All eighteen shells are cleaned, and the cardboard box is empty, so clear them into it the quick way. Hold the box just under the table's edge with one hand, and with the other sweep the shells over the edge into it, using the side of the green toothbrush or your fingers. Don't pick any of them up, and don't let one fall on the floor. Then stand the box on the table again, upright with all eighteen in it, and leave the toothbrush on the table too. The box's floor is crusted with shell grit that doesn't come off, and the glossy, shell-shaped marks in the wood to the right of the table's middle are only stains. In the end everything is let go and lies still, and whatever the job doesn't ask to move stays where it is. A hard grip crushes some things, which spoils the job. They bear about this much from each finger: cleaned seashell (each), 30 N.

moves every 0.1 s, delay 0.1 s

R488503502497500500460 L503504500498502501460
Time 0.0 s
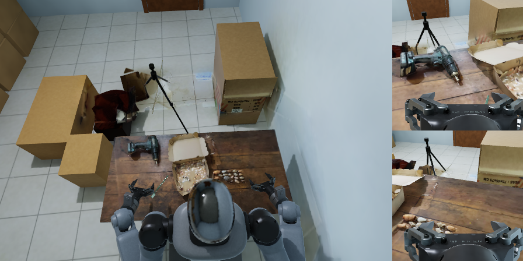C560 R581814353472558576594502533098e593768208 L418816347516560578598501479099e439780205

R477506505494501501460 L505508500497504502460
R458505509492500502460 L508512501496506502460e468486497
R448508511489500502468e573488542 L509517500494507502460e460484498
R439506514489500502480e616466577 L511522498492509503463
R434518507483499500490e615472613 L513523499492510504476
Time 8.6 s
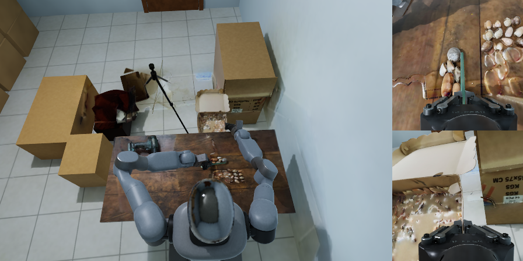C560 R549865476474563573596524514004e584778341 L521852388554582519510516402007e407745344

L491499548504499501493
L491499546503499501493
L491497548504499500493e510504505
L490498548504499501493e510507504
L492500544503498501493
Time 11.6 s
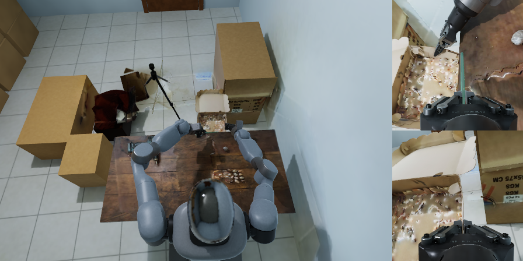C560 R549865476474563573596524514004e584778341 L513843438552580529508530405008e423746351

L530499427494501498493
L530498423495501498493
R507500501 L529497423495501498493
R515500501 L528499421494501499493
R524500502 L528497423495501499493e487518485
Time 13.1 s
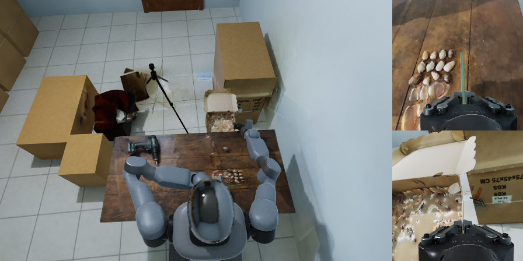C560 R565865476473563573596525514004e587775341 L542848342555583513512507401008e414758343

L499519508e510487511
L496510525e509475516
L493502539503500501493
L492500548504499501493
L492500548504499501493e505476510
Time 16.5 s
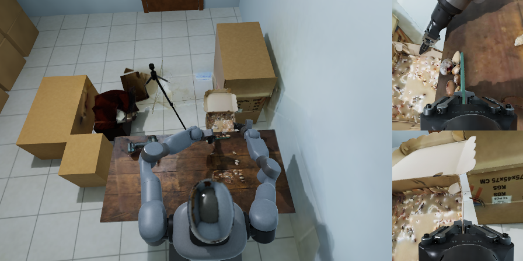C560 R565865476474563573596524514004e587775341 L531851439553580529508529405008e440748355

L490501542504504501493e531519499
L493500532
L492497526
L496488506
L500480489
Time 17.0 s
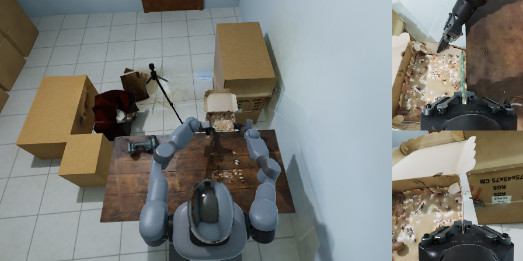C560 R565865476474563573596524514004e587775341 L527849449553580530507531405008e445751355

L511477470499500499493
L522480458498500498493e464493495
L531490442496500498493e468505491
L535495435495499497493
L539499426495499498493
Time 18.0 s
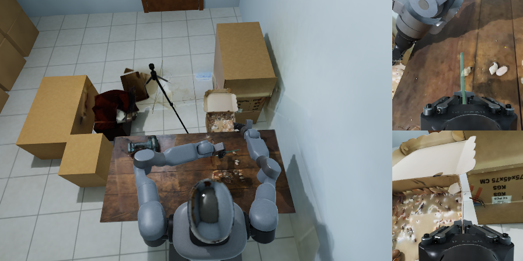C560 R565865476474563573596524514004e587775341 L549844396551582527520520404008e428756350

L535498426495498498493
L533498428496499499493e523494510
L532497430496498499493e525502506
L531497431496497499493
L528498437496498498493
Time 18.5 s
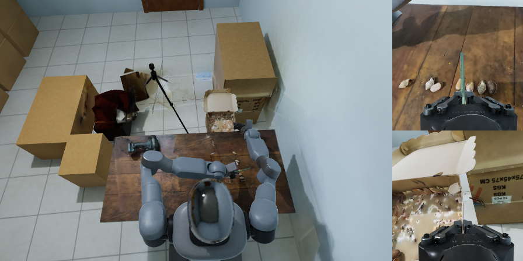C560 R565865476474563573596524514004e587775341 L565844358551583524528510405007e437761350

L524499445496499498493e524514498
L515508467e521502503
L509518481
L500521501
L498519507e507490506
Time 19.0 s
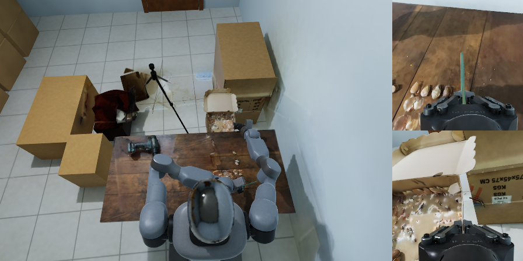C560 R565865476474563573596524514004e587775341 L570850345552583522529507404007e444765350

L493511522501499501493e503479511
L489503534503499502493
L487500543503499501493
L486500545503500501493
L484499549504499501493e493476508
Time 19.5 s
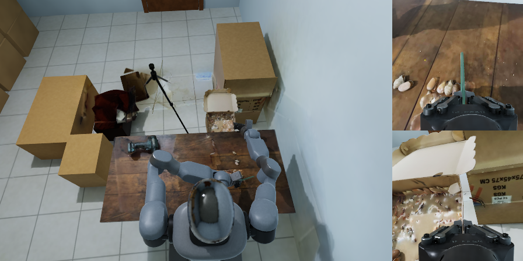C560 R565865476474563573596524514004e587775341 L566852360551583524529510405007e443758353

L484499548504499501493e494477507
L484499548503499501493
L484499547503499501493
L484499548504499501493
L484499548504500501493
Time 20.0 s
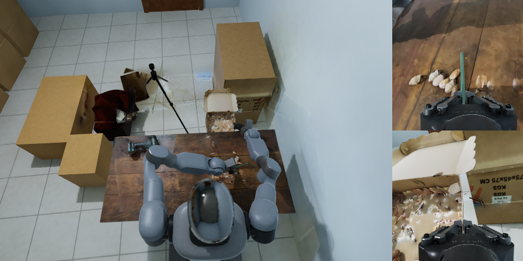C560 R565865476474563573596524514004e587775341 L559852383550582528529515405008e440750355

L484499548503500501493
L483499549503499502493
L484499549504499502493
L485498548504499501493
L485498547503499501493
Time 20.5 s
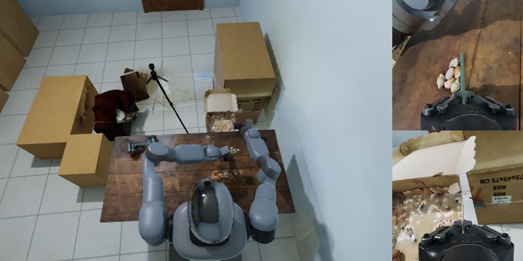C560 R565865476474563573596524514004e587775341 L551852408548582532528520406008e441745356

L484498548503499501493e503503500
L487498542503499501493e502506499
L488500533502499500493
L495500517
L499500506
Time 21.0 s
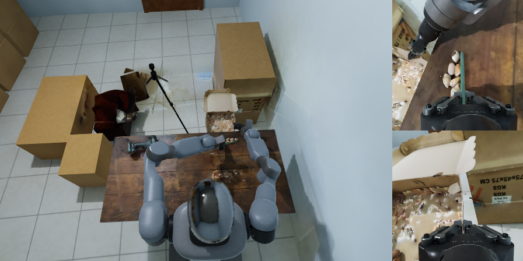C560 R565865476474563573596524514004e587775341 L545852424547581535529524407008e442746356

L503500499
L503500499
L502500499
hold
hold
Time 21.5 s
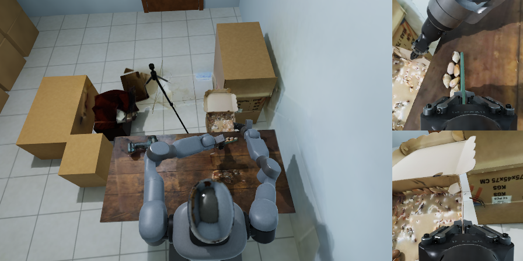C560 R565865476473563573596525514004e587775341 L546852424547581535528524407008e443746356

hold
R507500501
R514500501
R520501501 L497500511501500501493
R520502501 L492499523502500501493
R514502501 L487498535504500501493
R505502500 L484498540504500501493e507508499
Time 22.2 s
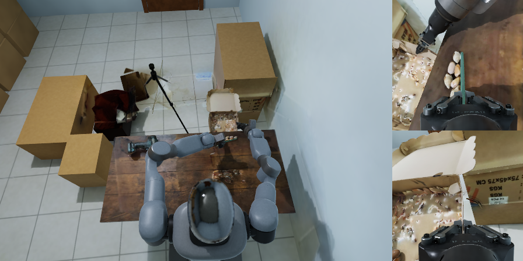C560 R573865477474563573596525514004e587774342 L544852430547580536527526407008e445746357

R498501499 L486498539504506501493e510510499
R498501499 L487500536503510501493
L485499536503509501493
R501502499 L483499537503507501493
R501502499 L485499528502503501493
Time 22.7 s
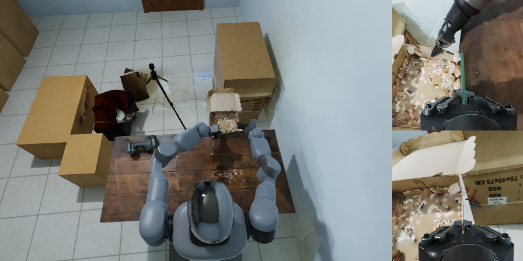C560 R572864477473563573596525514004e587774342 L539851448552579532509532406008e451750356

R501502499 L488497520
R501502499 L497489502
R501502499 L502483489
R501502499 L505479484499500499493
L508478483e477495499
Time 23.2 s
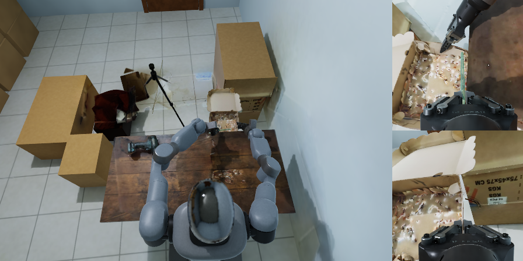C560 R572864477473563573596524514004e587774342 L537847447552579533512531406008e449753355

L506487490e487501498
L505494496
L501501498
hold
hold
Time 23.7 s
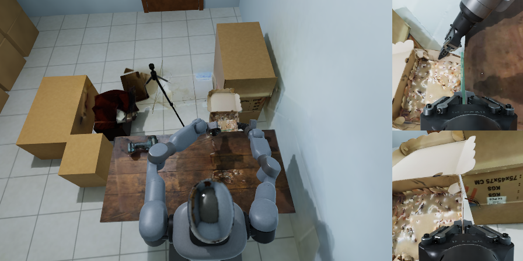C560 R572865477474563573596524514004e587774342 L538843445552579533511531406008e442752355

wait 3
R502494509502510500497 L491500490498501500493
R504489519503521500497 L484500480497501500493
R493478516503516501497 L475498468496502500493
R490472511502509501497 L474496457496503499493
R497463506501504501497 L470497450495503499493e446500481
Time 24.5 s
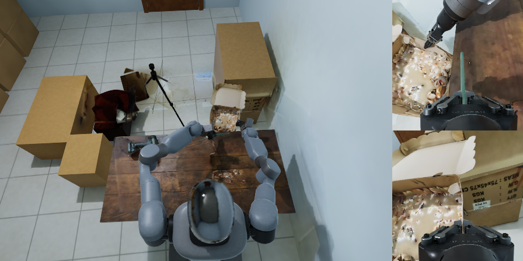C560 R574857482493562578597523490004e590775340 L525844431552581526510525404008e426751350

R499456502500500501497 L469497446494504499493e448501477
R497450501500499501497 L470497444494504499493
R495448500500499502497 L469498446495504499493
R496452490500498502497 L469498445494504499493
R501458480500498501497e530500479 L467498445494503499493
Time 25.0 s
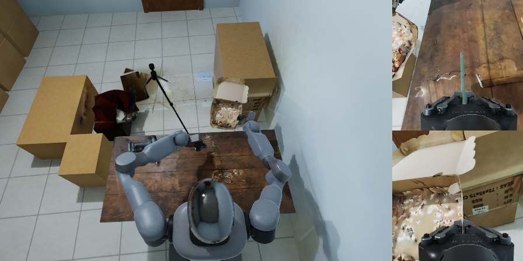C560 R575838480493564577596524489004e602773334 L507843407554583516505516401008e403749339

R503469464498498501497e535502469 L467498447494503499493e462497466
R501472454498497501497 L468498447494504499493e465498465
R503476446498496501497 L474500455495503499493
R502481442496497501497 L479500463496502499493
R502490439494497501497 L486512474498502499493
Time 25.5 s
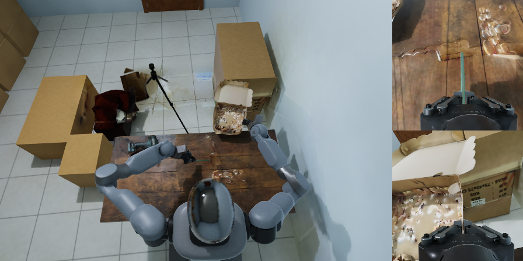C560 R579827452490570571596525490004e621769315 L490844383555583506501506400008e387748325

R499494439494497502497e534480463 L490523482
R502501438493498501497e532476465 L495524490
R501503438493498500497 L497519498
R500504437493498501497 L500509502499500500523
R502503438493498501497 L500503500499500500523
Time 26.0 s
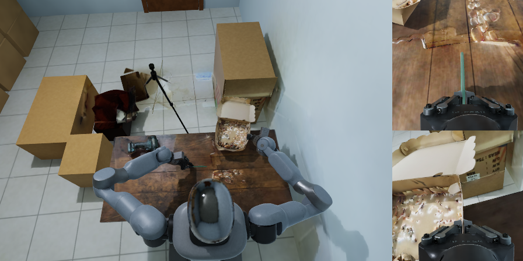C560 R581829423486578561596526489004e635759299 L488853379556583504500505400011e385749321

R503503438492498501497 L500499502500500500518e500504498
R502504437492498501497 L500499502500500500506
R503504438492498501497 L497489499
R501504438492498501497 L493479498
R501506447494499501497 L489462496
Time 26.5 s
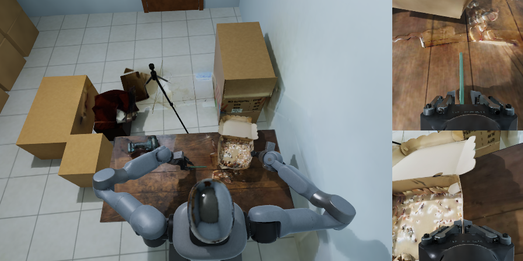C560 R584832391484586549596526486004e643741284 L487849379555583503500504400030e383748319

R500511453494499501497 L486453491
R500520466496499500497 L486453489
R499527477 L487456487e483486473
R498524485 L490466489e488491478
R498518491 L494476492
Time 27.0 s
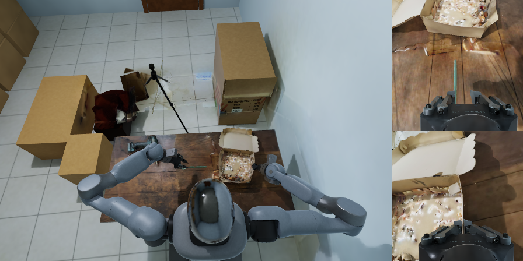C560 R584842375483588544596525486004e645731280 L478828374555583504501504400030e376740310

R500508498 L498488496
R500503499 L500494501
hold
hold
hold
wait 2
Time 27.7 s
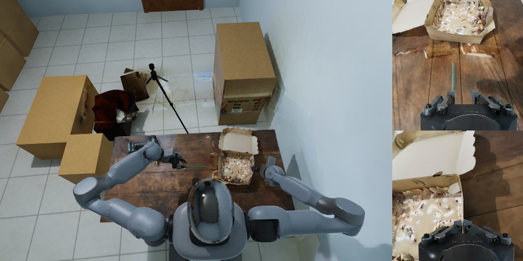C560 R584844375483588544596526486004e645733280 L478825372555583504500505400030e374739307

R500501500499500500531
R500501500499500500531
R500499501500500500524
R500498501501500500507
R500498501
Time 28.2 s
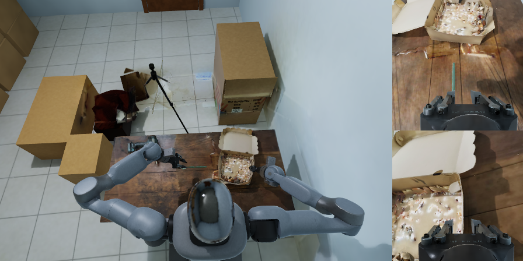C560 R584844375483588544596526486033e645732280 L478825373556583504500505400030e374739307

hold
hold
R502487494
R504475489
R506466485
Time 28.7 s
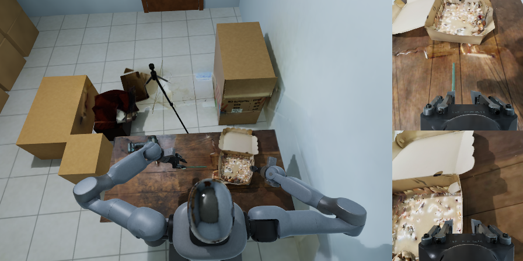C560 R585840372483588544596526485033e645725279 L478825373556583504500505400030e374739307

R505461482
R505466484
R503474487
R501487493
R499495498
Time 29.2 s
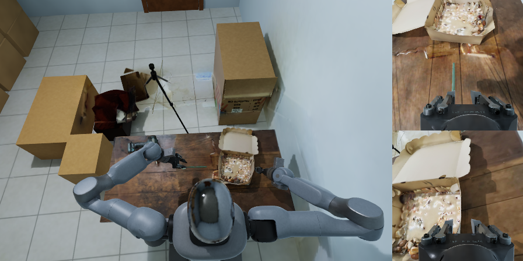C560 R588825366483588544596525486033e643705275 L478825373556583504500505400030e374739307

R498499500
hold
hold
hold
hold
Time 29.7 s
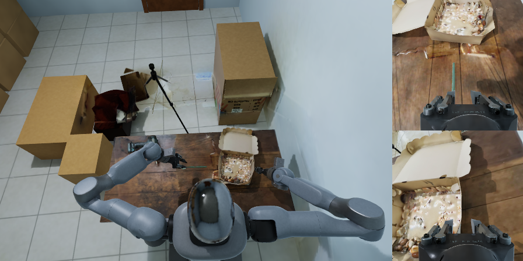C560 R587825365483588544596526486033e643704274 L478825372556583504500505400030e374739307

hold
hold
hold
hold
hold
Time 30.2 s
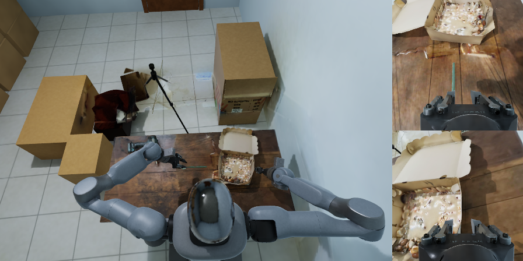C560 R587825366483588544596526486033e643704274 L478825372556583504500505400030e374739307

hold
hold
hold
hold
hold
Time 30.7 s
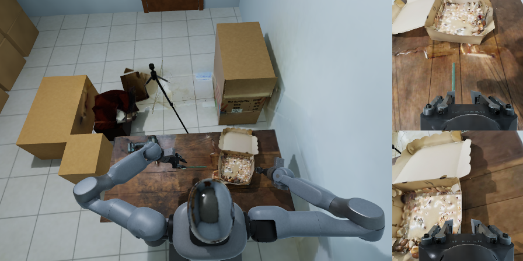C560 R587825366483588544596526486033e643704274 L478825372556583504500505400030e374739307

done
